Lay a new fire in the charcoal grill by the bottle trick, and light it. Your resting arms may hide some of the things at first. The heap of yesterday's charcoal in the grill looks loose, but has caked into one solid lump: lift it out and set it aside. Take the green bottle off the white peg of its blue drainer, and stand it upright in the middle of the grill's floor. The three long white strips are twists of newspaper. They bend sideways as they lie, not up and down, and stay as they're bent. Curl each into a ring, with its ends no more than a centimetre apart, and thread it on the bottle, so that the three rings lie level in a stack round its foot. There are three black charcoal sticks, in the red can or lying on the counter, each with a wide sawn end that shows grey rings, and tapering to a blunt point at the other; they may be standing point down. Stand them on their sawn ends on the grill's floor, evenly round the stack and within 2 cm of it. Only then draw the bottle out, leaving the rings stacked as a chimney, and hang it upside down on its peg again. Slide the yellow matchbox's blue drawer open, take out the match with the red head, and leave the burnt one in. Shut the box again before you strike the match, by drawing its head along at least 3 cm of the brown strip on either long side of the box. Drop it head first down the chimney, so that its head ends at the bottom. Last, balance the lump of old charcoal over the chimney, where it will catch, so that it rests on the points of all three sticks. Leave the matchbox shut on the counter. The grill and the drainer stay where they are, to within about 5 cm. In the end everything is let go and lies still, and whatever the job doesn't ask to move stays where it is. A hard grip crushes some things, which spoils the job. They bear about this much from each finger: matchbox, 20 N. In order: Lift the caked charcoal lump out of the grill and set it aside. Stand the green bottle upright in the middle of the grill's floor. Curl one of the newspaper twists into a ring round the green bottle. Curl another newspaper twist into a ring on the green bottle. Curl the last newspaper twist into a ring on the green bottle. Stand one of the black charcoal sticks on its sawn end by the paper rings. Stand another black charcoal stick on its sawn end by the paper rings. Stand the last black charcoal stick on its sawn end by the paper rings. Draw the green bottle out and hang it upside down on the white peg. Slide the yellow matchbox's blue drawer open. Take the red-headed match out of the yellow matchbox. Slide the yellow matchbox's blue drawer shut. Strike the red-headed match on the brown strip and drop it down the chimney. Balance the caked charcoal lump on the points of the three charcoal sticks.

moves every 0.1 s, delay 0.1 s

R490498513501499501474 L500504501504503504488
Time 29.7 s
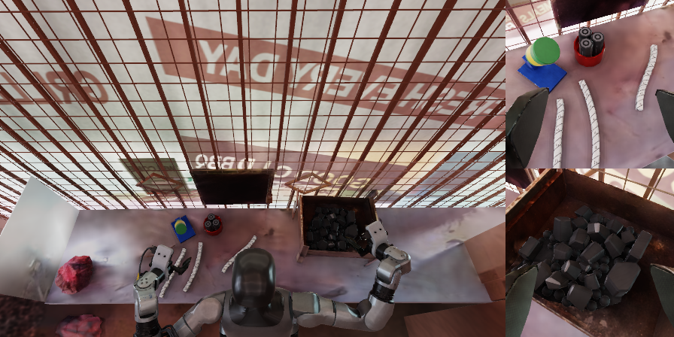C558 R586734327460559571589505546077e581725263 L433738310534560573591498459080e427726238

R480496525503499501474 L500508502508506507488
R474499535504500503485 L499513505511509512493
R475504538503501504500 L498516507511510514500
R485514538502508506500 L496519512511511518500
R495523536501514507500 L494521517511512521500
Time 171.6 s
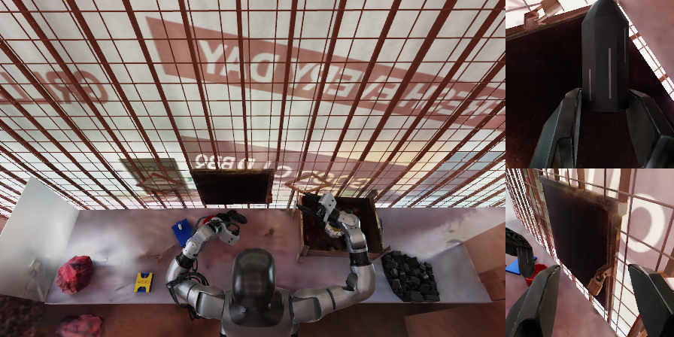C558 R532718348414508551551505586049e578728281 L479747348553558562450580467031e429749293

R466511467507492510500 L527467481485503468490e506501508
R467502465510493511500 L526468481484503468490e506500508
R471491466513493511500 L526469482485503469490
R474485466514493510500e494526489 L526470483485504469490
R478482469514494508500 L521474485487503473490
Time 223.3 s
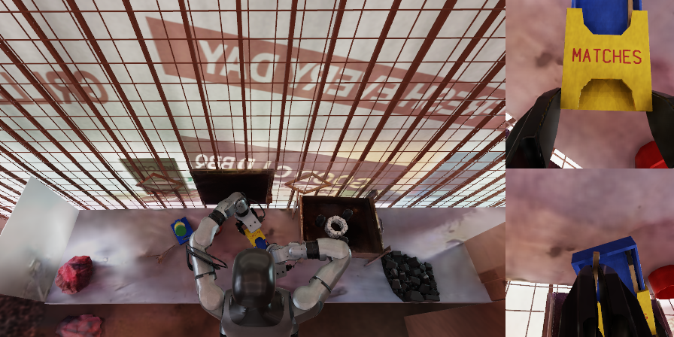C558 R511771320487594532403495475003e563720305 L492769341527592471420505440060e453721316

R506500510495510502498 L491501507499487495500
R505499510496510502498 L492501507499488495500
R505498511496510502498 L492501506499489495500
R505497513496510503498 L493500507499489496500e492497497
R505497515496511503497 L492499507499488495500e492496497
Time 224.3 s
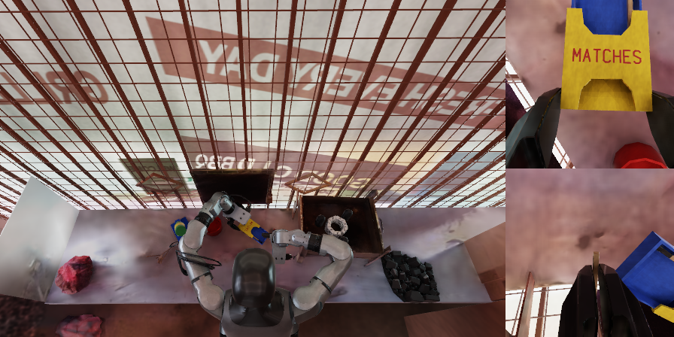C558 R516770332492596527401491504003e564719304 L485768347546587483445513418060e445720313

R499496508499504502497 L496502503499494498500
R499496508499504502497 L496503503499495498500
R499496507499504502497 L495502503498495498500
R498496507499504502497e496494502 L496502503499495498500
R497496504e497494502 L497501502499496498500
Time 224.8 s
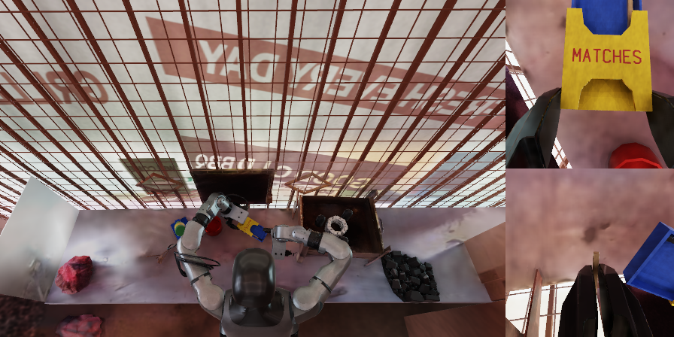C558 R517769335493596526401490511003e563719305 L483768348549586485450514414060e443721313

R498499501 L498501501499497499500
R498500499
R497499500
R497498499
R497498499
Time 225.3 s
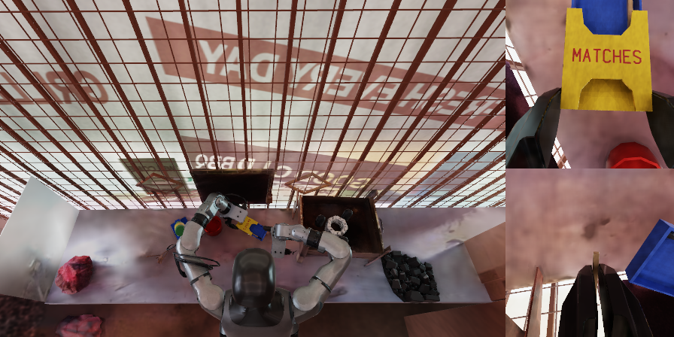C558 R517770336493596526401490512003e562717305 L483768348550586486452513413060e443721313

R498498500
R498498500
R499498501
R499499500
hold
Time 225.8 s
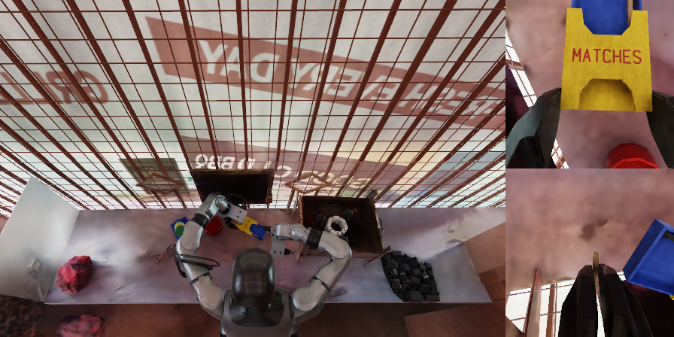C558 R517769336492596526401489512003e561718306 L483768348550585486453513413060e443721312

hold
R494505506
R488510511501501501497
R482507516
R481501517
R479496517
R478494517
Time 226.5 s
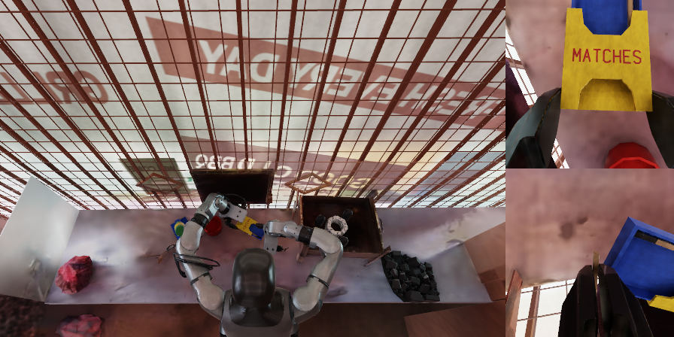C558 R506770341491596526401488512003e554719311 L483768349550585486454513412060e443721312

R481495514 L502500499
R485497511 L502500499
R490497509
R490497508
R495498506
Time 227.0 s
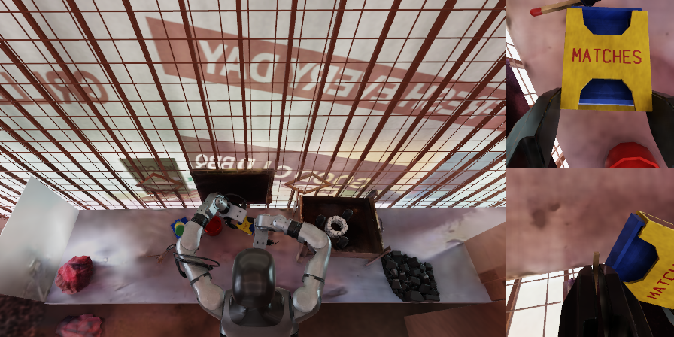C558 R500769345492596526402489513003e548719313 L483768349550585487454513412060e443721313

R498499504
R508501495
R518504488
R508507475
R492508467 L497500502
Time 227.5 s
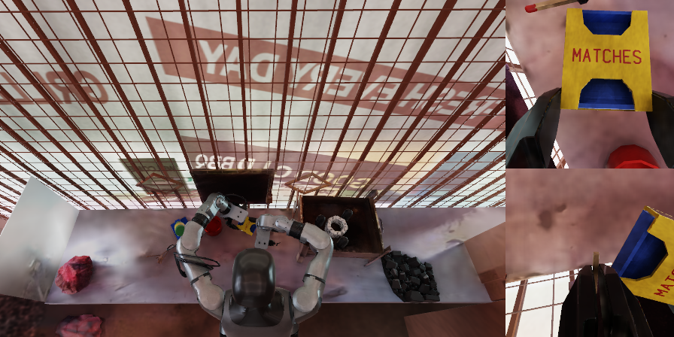C558 R504770342492596525402487515003e549720313 L484768348550585485452513413060e443721313

R484506468 L497500501
R483506468 L498500501
R482506468
R483507469e484500505
R478504479e476496506
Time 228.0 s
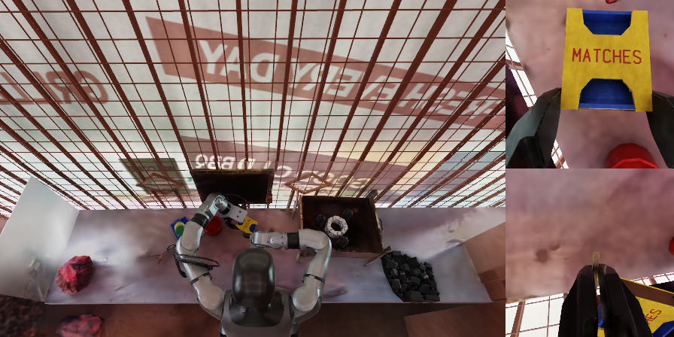C558 R495772327491596525402487513003e546722314 L483768348550585486453513413060e443721312

R476502489
R478502494
R485499504
R487498507e485490501
R489497509e488488500
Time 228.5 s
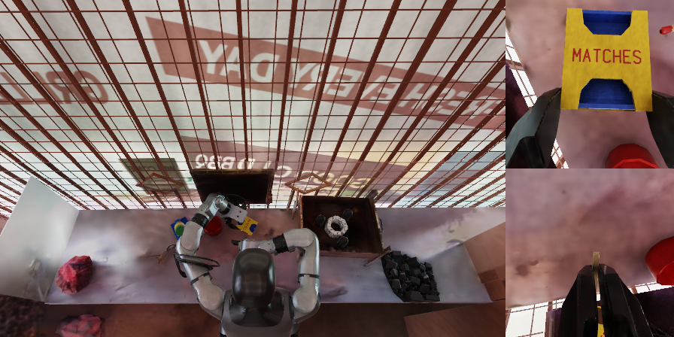C558 R485771324491596527402487513003e536720315 L483768348550585486453513413060e443721312

R492500507
R494501505
R494500505
R494499506
R494498506
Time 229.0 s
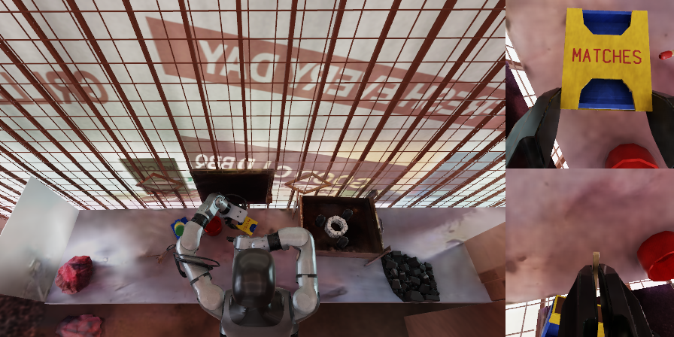C558 R482771326492596526402488513003e532718315 L483768348550585486453513413060e443721312

R494498505e494492499
R496499503e496492499
hold
R502503501
R501501501
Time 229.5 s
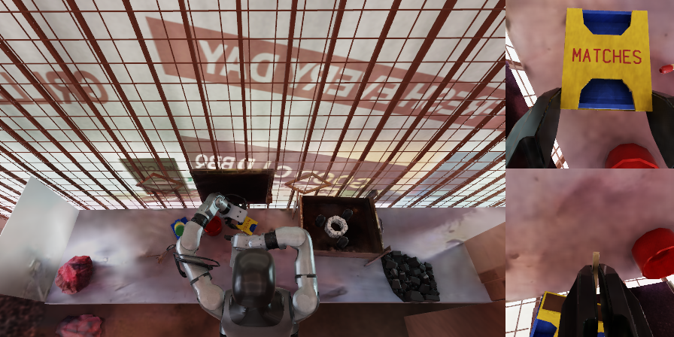C558 R480770327491596526402488513003e530716315 L483768348550585486453513413060e443721312

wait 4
R502501505
R503502509
R505502511
R506501511
R505500507
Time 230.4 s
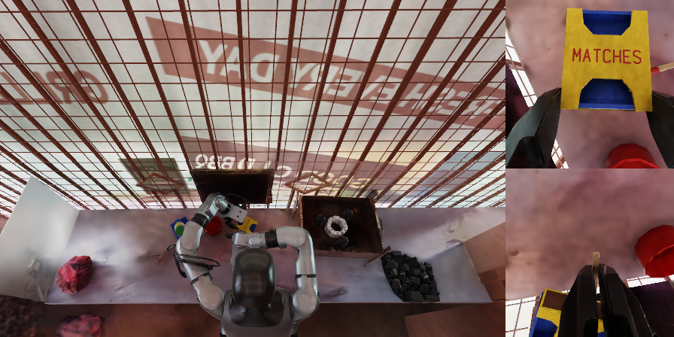C558 R481771330492596526401488512003e532716315 L483768349551585487453514413060e443721312

R503500505
R512502499
R520504495
R525506490
R522505492
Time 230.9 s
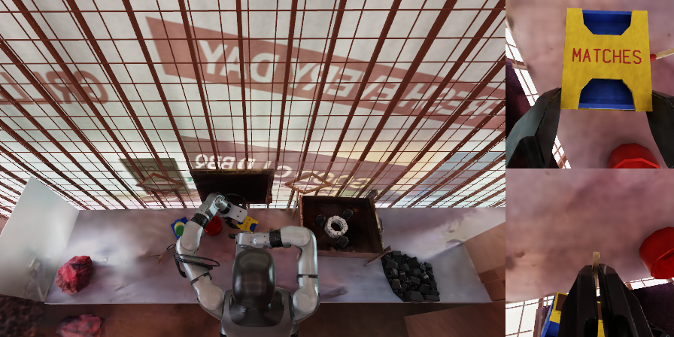C558 R486772327490596525402487512003e536716315 L483768349551585487453514413060e443721312

R519504494
R514504494
R510503495
R507503495
R506503494
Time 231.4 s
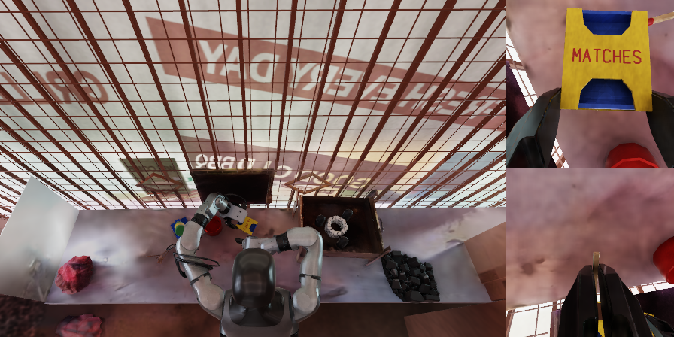C558 R491773325491596526402488513003e540716315 L483768348550585486453513413060e443721312

R506503494
R505503493
R504503494
R503502496
R502501498
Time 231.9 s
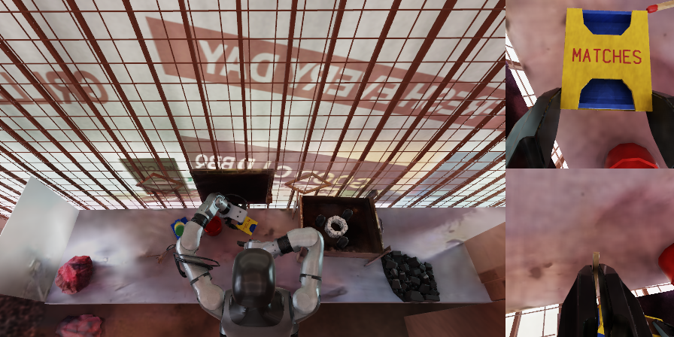C558 R492774322492596526402488514003e540717315 L483768348550585486453513413060e443721312

R502501499
hold
hold
hold
hold
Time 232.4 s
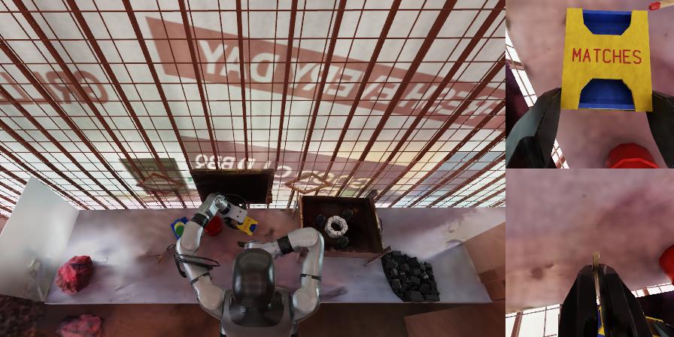C558 R493774322492596526402488514003e541717315 L483768348550585486453513413060e443721312

hold
hold
R504494504498506507497
R508487508497513513497
R509482509496517518497
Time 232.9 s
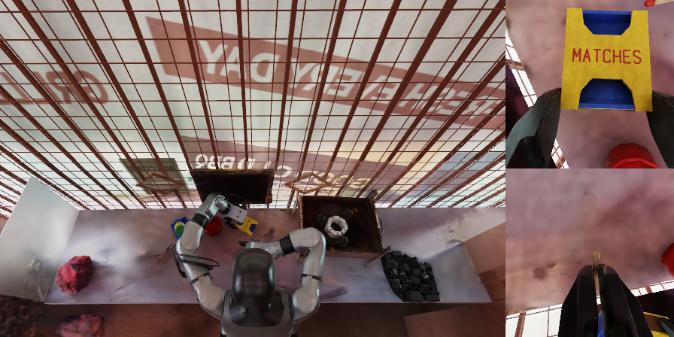C558 R496772325486596526405480524003e547717313 L483768348550585486453513413060e443722312

R506481506495517519497
R510477511497520522497 L498514487494502499500
R511473514498523525497 L497527475488503498500
R513470516500524526497 L501536460482506494500
R514468517501524527497 L506534453480507489500
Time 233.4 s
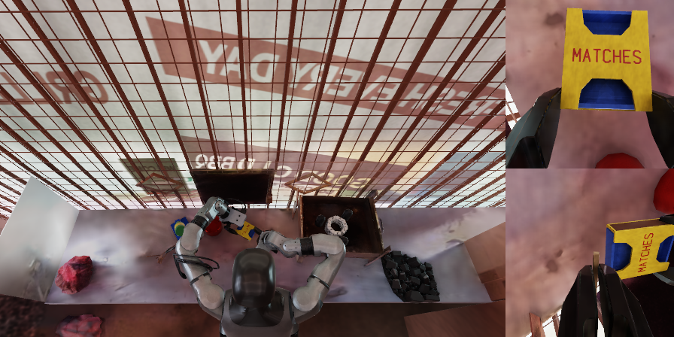C558 R502764330467590530427456552003e561718306 L482777341551582474450504413060e441726311

R515465520504524527497 L514526449481506479500
R514464520505524527497 L520517450483504471500
R514462522507523527497 L521503463489498466500
R515460523507523527497 L519492478494491464500
R516459523508523527497e512509483 L506486494499482467500
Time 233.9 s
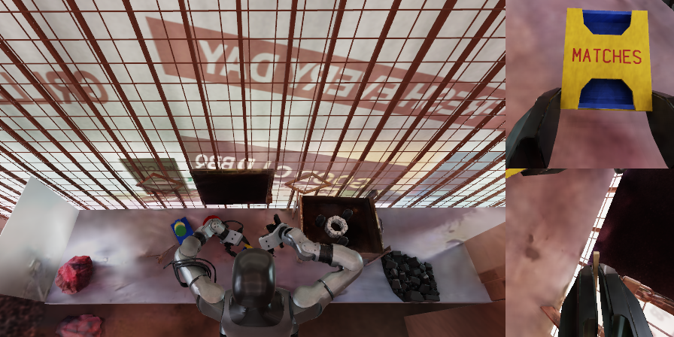C558 R510750340452570552473432568003e571720296 L488787320575549456449502414060e436740306

R516459522509523528497e509511487 L495485504501476470500
R519458523510523529497 L478488514503470477500
R520458522511522528497 L469492517502467481500
R523462521510522528497 L454496518501464489500
R526464520509523529497 L447499517500463492500e480505464
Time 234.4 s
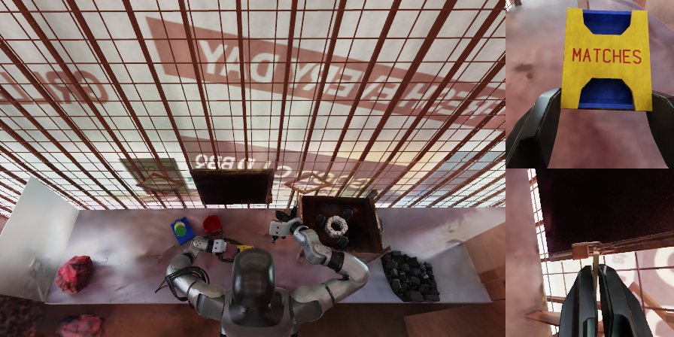C558 R519735350452540578531425558003e575726290 L475786322598521501498512401060e428747292

R530469517508523530497 L438502512498463497500e480500462
R534473515507524529497 L434505508497463500500
R539478512506524528497 L428503505496463504500
R542483510505524528497 L425504499493463506500
R548490506505526527497 L422505491491465507500
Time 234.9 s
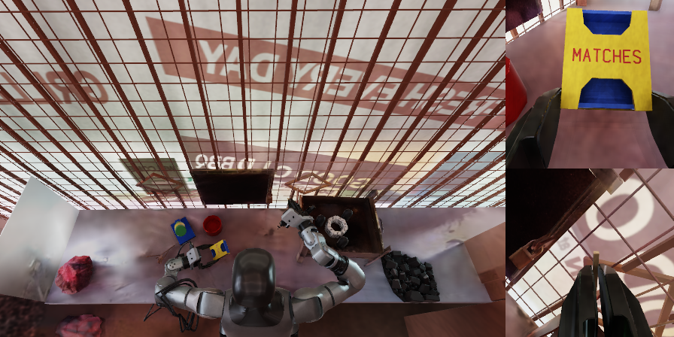C558 R534727356472516595577445532003e574737287 L446790322582528549550504413060e421744277

R549495503504526526497 L422504486490466507500
R553501498503527525497 L427503481489468507500
R554507494502528524497 L429501478488470508500e494482475
R553513488501528522497 L433499475487472508500e495481477
R552515485500527520497 L435496476488472508500
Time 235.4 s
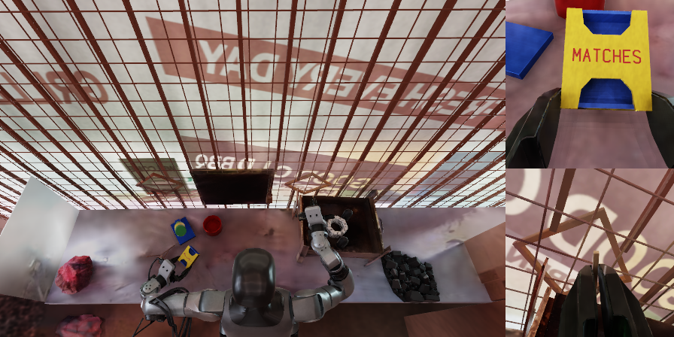C558 R555728356507509599597475496003e570749284 L420792311554547570581497441060e418738268

R546517482499524516497e494516486 L437492477489473508500
R541517480499523514497e496512485 L438494471487472506500
R533517480499520512497 L447494472487476505500
R527515481500517511497 L454491479490480505500
R524518482499515509497 L461491479490482505500
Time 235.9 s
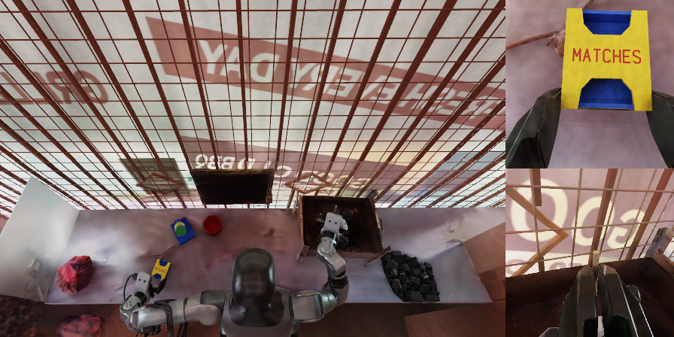C558 R575737347541516590591495459003e566757278 L395790299520565573597497477060e418730260

R522520482499514508497 L463493476490482504500
R513524488500509505497 L467497478491483504500
R506527494501505502497 L469502480492484503500
R500522499 L479513482493489503500
R496516502 L487522487495494502500
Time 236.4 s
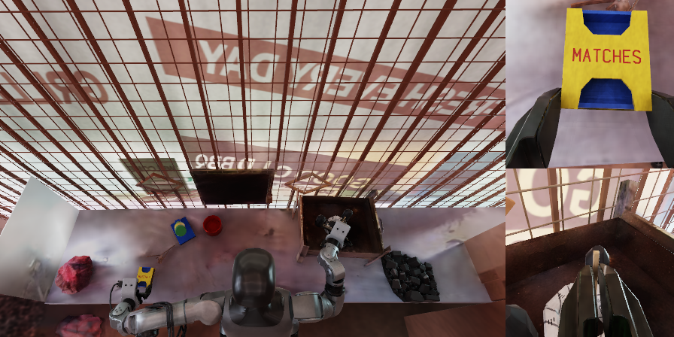C558 R581748343551521584585500448003e563761272 L384789294503571571600499497060e418729258

R495508502 L495526486494499501500e504525490
R496505502 L497525482491500501500e505522491
R496501501e504497496 L496514483492501502500
R496502501e504497497 L495504490494501503500
R495502501499498501523 L496502490495500502500
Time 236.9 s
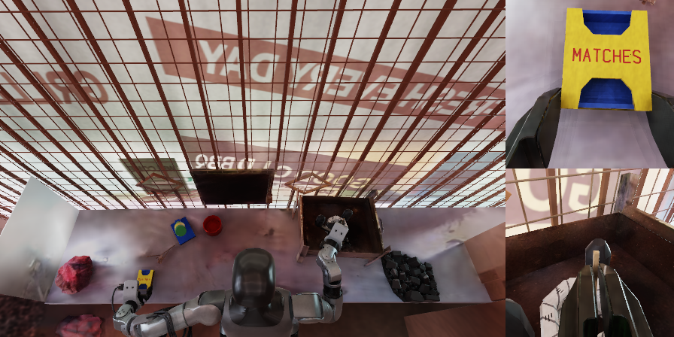C558 R581749343551519584585500448006e562762268 L384797293501572570600499499060e419737255

R494502501499497502523 L498501491496500501500
R496501500500498501517 L498501492496501501500
L498501491496501501500
R499498500 L498501492497500501500
L499501495
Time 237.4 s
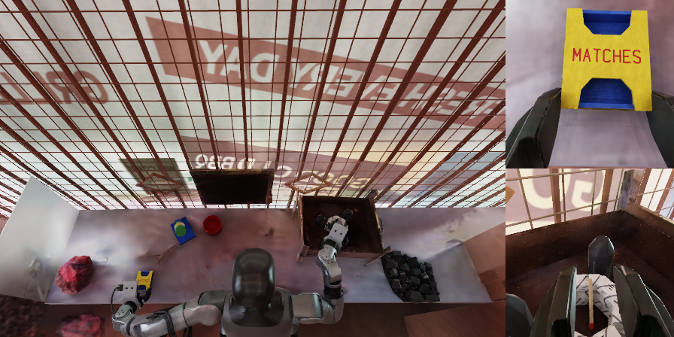C558 R580750343550520585586501449025e562762268 L383797291501574567600500499060e419736255

L500500498
L500500500500500500522
L500500500500500500522
L500500500500500500514
hold
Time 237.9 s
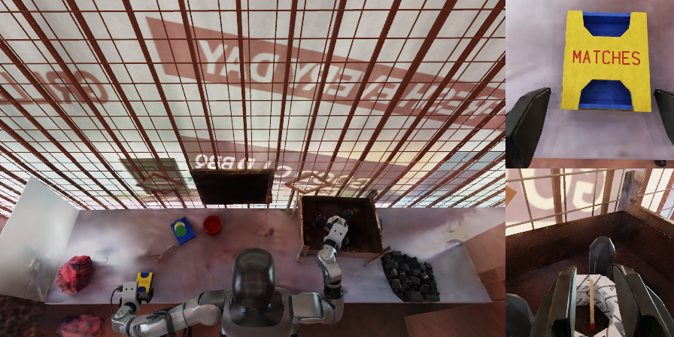C558 R580750343549520585586501449025e563761269 L383797290501574567600500498081e419735255

hold
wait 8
R500483500 L500487492
R500465500 L500474483
R508475485499504501500 L499462484503500500500
R517499469498509503500 L500460489506499499500
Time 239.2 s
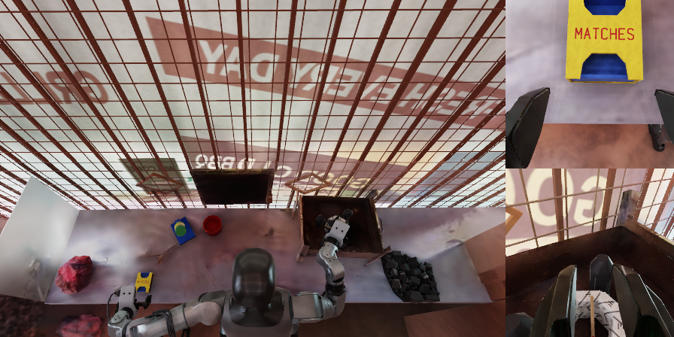C558 R580741343550518584586501449025e564760270 L383791282501578563600501497081e419730253

R527514454498515506530 L499473497506499499500e504485488
R530511450499517507530 L499486505506499499500e504496488
R534510442499519508518 L500496506503500500500
R536512437498520509500
R540514433496522510500
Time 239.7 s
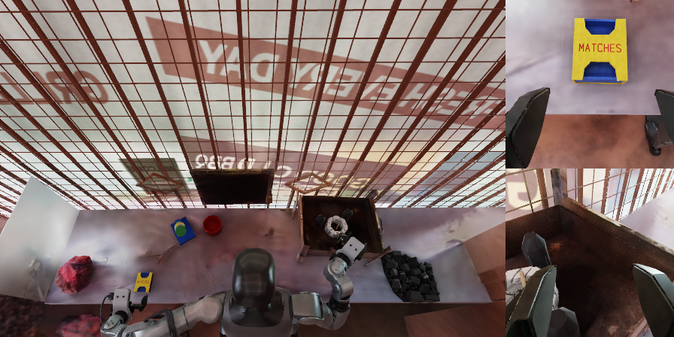C558 R594747319569528567569505428055e563761260 L383784282502574567600500497081e420725250

R542514433496523511500
R546520436494526513500
R549526439493528514500
R552535448493530514500
R555540454493532513500 Le502502495
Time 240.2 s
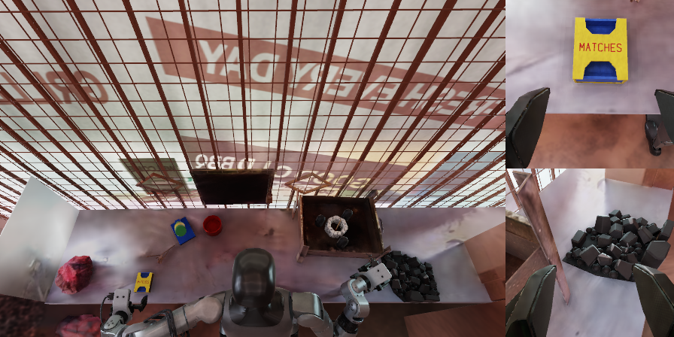C558 R617758293582548531532506405055e563758250 L383784282501574567600500498081e420724249

R552542464493531511500 Le502503495
R545542474494527510500e512496517
R536536482495521507500 L500499503
R530530486496518505500
R522524490497513504500
